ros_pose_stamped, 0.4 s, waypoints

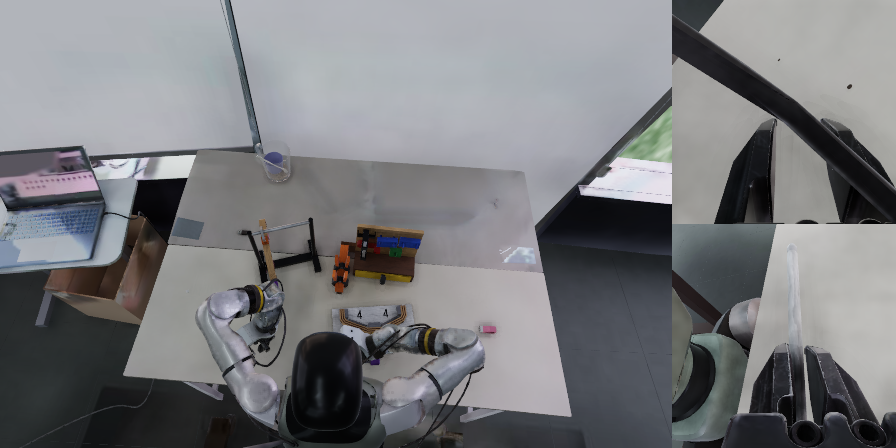R 130 -7 61, -25 80 -54, 94 7 -32, 8. L 168 203 46, -27 26 -93, 76 65 -3, 23. Camera -90 -17 1136, 51 2 -86, 4 -100 0
right_pose: {position: {x: 0.1303, y: -0.0071, z: 0.0614}, orientation: {x: -0.650, y: -0.592, z: -0.202, w: 0.432}}
right_gripper: {position: 0.0076}
left_pose: {position: {x: 0.1685, y: 0.2033, z: 0.0462}, orientation: {x: -0.414, y: -0.890, z: -0.064, w: 0.179}}
left_gripper: {position: 0.0234}

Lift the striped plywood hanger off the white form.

right_pose: {position: {x: 0.1076, y: -0.1127, z: 0.0950}, orientation: {x: -0.748, y: -0.416, z: -0.193, w: 0.480}}
right_gripper: {position: 0.0000}
left_pose: {position: {x: 0.1819, y: 0.1512, z: 0.0540}, orientation: {x: -0.216, y: -0.953, z: -0.010, w: 0.212}}
left_gripper: {position: 0.0244}
